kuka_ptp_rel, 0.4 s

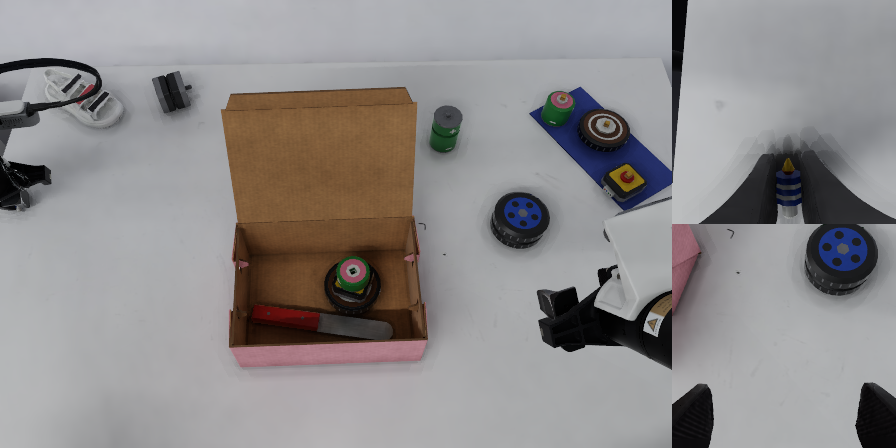R joints 19 54 -36 0 38 -1, 233 -218 167, 57 18 -80, 31 -95 1, 59. L joints 21 122 -85 -8 43 15, 436 456 15, 26 4 -96, 17 -98 0, 9. Camera 5 1 706, 49 2 -87, 1 -100 -2

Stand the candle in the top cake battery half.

R: GRIP(58.9)
L: PTP_REL {A1 -0.01, A2 -2.06, A3 -2.16, A4 0.68, A5 4.34, A6 -0.87}
L: GRIP(0.0)
